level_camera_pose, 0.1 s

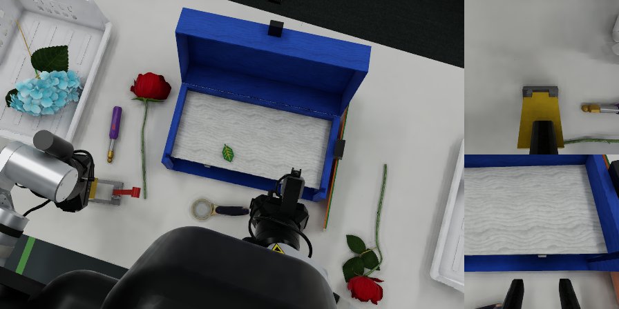R 107 984 95, 15 75 65, 98 0 -22, 38. L -334 990 124, 0 100 1, 13 -1 99, 0. Camera 1071, 0 98 19, 100 0 0
R527746274515575565598500478038 L416748281500600501513499599000

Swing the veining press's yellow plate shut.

L419749280500600501513499599000
